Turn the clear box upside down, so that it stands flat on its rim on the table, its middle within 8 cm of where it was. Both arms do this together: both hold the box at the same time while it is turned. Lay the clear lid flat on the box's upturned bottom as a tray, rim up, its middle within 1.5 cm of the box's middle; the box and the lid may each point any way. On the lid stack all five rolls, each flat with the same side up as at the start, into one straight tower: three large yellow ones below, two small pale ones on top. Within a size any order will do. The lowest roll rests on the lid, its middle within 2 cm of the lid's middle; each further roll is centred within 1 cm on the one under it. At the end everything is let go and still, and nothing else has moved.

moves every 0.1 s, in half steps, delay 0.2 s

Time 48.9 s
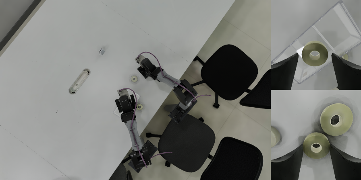C584 R519864327466587536571499570059 L485847263485588546595500531075

R501488497 L500482500
R501476497500498500490 L500464500
R494440487500492500490 L499440503
R483406479501488502490 L496414515508500503500
R455374462508478507490 L490416511511496504500
R420348449515470517490 L487426500511492504500
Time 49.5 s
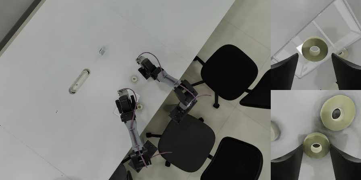C584 R522864323470590531570499571059 L486845261487590542595499531075

R401356419516464519490 L475426466511482504500
R399376400513464518490 L458420440512470506500
R404404382509466514490 L438418408512456506500
R406418377507468514490 L431434380507448505500
R406426377507472514490 L428454364502444504500
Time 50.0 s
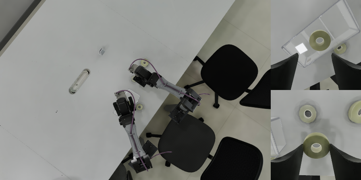C584 R511846305464590523552499585059 L482834256483589543592499538075

R407430376507474514490 L429462361502442504500
R407446376507476514490 L429466361502444504500
R409466375505476511490 L430466358502444504500
R424494397505482506490 L436470366500448504500
R436506417505486506490 L445474376500452504500
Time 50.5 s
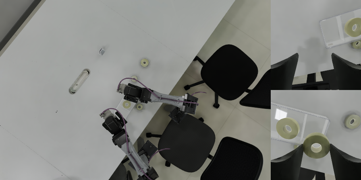C584 R494838276455588512527500596059 L467826229468588536572498569075

R454506455504496509490 L461480405499464503500
R465498479504500509490 L474484428499476503500
R475486494504504509490 L491490458498488501500
R481484498503504507490 L500490476
R483484497503504507490 L505488487
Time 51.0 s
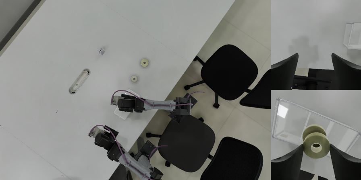C584 R486843263454589508517500599059 L456823210459587525550498587075

R483482497503504507490 L504488489
R485482496503502507490 L504488489
R485484496503502507490 L501488493
R486484498503502505490 L500492496
R488484499 L499496498
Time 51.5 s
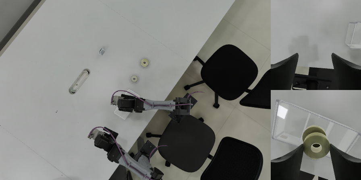C584 R486844263454588509518500598059 L456822207458588524548499588075

R489486501
R496492500
hold
hold
hold
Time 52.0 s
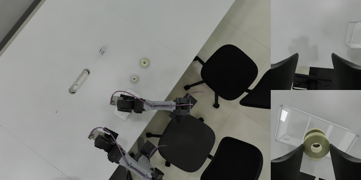C584 R484842263452587510519499598059 L456822207458588524548499588075

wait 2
R497506499
R496512500
R496512500
R496514500
R496516500
R499516498
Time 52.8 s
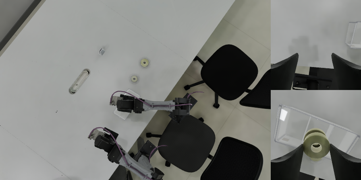C584 R483843263452587510519499598059 L456822207458587524548499588075

R504516498
R506516499
R506516499
R507516501
R507516501
R509516500
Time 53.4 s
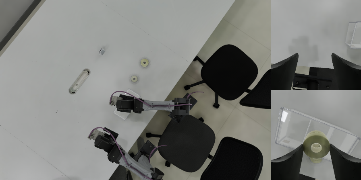C584 R482843262451587510519499598059 L456822207458587524548499588075

R511516499
R509512500
R504506500
hold
hold
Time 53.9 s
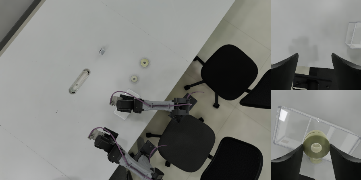C584 R483845262452587510519499598059 L456822207458587524548499588075

hold
R500500500500500500525
R500500500500500500525
R500500500500500500521
hold
hold
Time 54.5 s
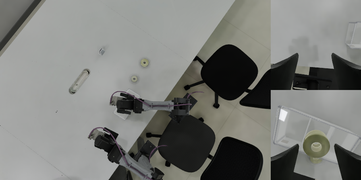C584 R483845262452587510519499598082 L456822207458587524548499588075

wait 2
R500482500
R500464500
R498440501
R483412501500500509500
R481416511500502513500
R487430519500502513500
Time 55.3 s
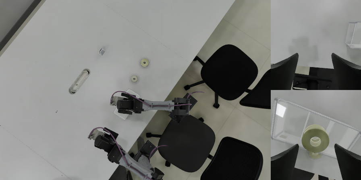C584 R486843262457590510519498598083 L456822207458587524548499588075

R509446556501508511500
R521446590500512513500
R536458627500516513500
R552478641501516511500
R559500642501514506500
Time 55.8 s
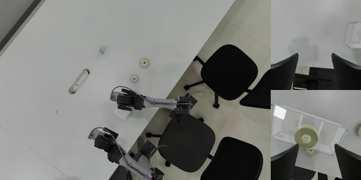C584 R487838271456589513525498597083 L456822207458587524548499588075

R561512637500512504500
R560512635501510506500
R558512634501510506500
R558516634503510505500
R557526633502508504500
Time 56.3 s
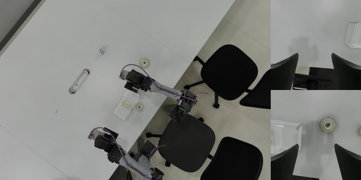C584 R499842303458588521542499591083 L456822207458587524548499588075

R558546630498508501500
R558552630497508499500
R545550612498506501500
R530540599502504504500
R507518570504500509500
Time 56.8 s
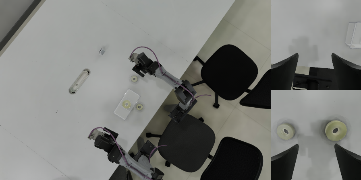C584 R513852331462589526554499584083 L456822207458587524548499588075

R494506547504498509500
R490492529504496509500
R488486521503496507500
R490480520503496507500
R492480520503496507500
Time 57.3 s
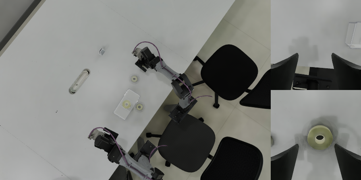C584 R517860340463589527557499582083 L456822207458587524548499588075

R492480520505498506500
R492480520505498506500
R491482518504498505500
R493486512
R496494506
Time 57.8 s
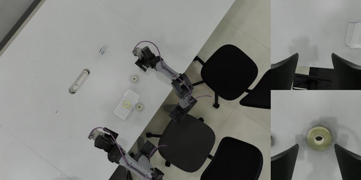C584 R516859341461588527556499583083 L456822207458587524548499588075

hold
R502502499
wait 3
R503512501498500501493
R502520504500500500493
R502526504
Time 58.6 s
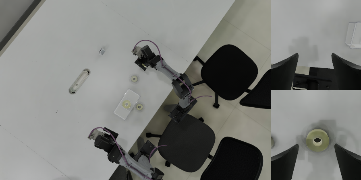C584 R515858342459587528555499583081 L456822207458587524548499588075

R504522498
R505522493
R507526492
R508532489
R511538486494500496500
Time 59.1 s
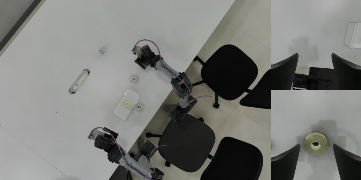C584 R514859344458586529555499583076 L456822207458587524548499588075

R515538484494500496500
R514532482494500496500
R514526482496500495500
R512522483
R512522483
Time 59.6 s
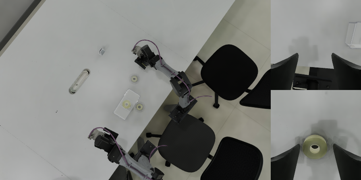C584 R514862345458586529556499583076 L456822207458587524548499588075

R512522483
R509516487
R505508493
R501504497
hold
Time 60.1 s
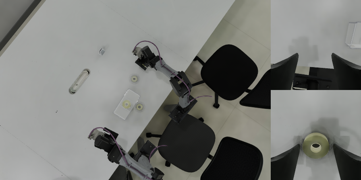C584 R515864343459587528556500583076 L456822207458587524548499588075

hold
hold
R502500499500500500460
R502500499500500500460
R500500500500500500460
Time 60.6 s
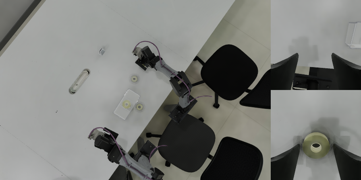C584 R516864343459587528555500583076 L456822207458587524548499588075

R500500500500500500460
R500500500500500500460
R499488498
R499476498
R491450477500498500490
R483422459501494502490
R459398429504488505490
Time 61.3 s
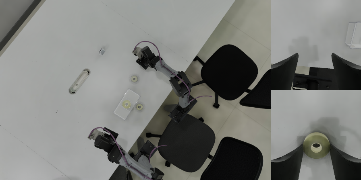C584 R516864342460588527555500583059 L456822207458587524548499588075

R435378407511484510490
R428378386512484512490
R432392373507486510490
R443410367503488505490
R445420367503490505490
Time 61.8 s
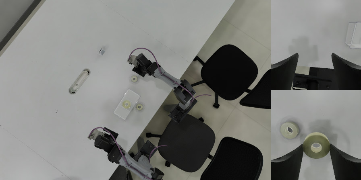C584 R508850323458588521544500590059 L456822207458587524548499588075

R442418368503490507490
R437412368505490511490
R430408372506492513490
R425404372508492516490
R425416372506492517490
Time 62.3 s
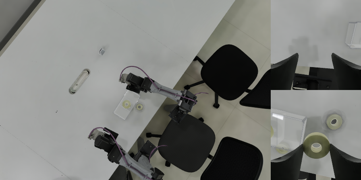C584 R498841292459591512529500596059 L456822207458587524548499588075

R428436373505494515490
R442472397503496512490
R452508419502500508490
R469520457500504504490
R482520480502506504490
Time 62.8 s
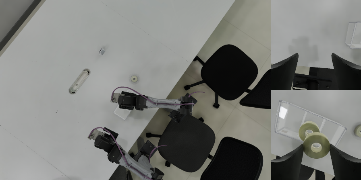C584 R486834265453588508516499599059 L456822207458587524548499588075

R493510495501506502490
R498504496
R500500496
R498498496
R497498495
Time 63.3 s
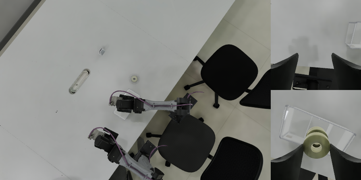C584 R483837262452587509517499599059 L456822207458587524548499588075

R497496495
R498496496
R497496499
hold
hold
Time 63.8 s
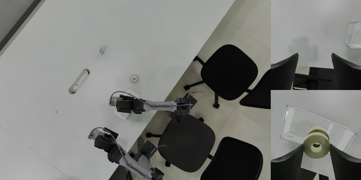C584 R483837261452587510518499598059 L456822207458587524548499588075

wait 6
R499504503
R498508505
R498510505
R504518505
R507526505
R510528506
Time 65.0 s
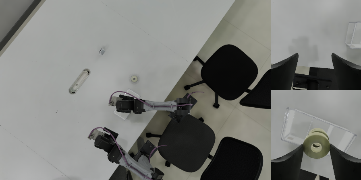C584 R482837262451586510519499598059 L456822207458587524548499588075

R512524506
R512518506
R510516506
R510516506
R510516506
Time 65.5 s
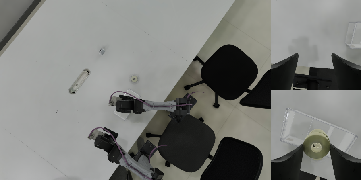C584 R482838262450586510519499598059 L456822207458587524548499588075

R509514505
R506510504
R503504501
hold
hold
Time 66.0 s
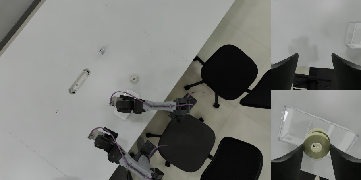C584 R483840262452587510518499598059 L456822207458587524548499588075

hold
R500500500500500500525
R500500500500500500525
R500500500500500500521
hold
hold
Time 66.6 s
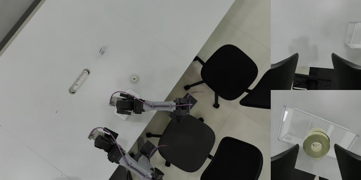C584 R483840262452587510518499598081 L456822207458587524548499588075

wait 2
R500482500
R500464500
R496440502
R483414501500500509500
R480418509499502512500
R488434517501502511500
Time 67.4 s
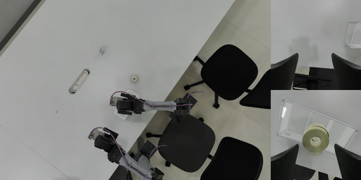C584 R485837262456589510518498598082 L456822207458587524548499588075

R503448552500506509500
R512454581500508509500
R519470615501512511493
R529486630503512510493
R535514629502508508490
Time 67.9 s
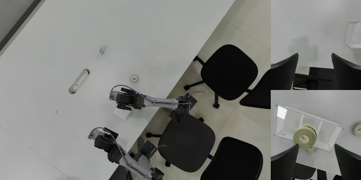C584 R486833269456589511522499598082 L456822207458587524548499588075

R542538624501506506494
R539560610500506504495
R537574600501504502500
R528588573499502498500
R524602551497502495500
